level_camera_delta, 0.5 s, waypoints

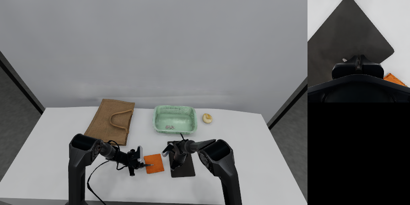R 125 957 381, 0 100 0, -64 0 -76, 4. L -91 952 374, 61 79 6, -7 -2 100, 13. Camera 989, -1 74 67, 100 2 0

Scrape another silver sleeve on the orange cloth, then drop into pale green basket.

R429487516500626501496 L500500500500500500487
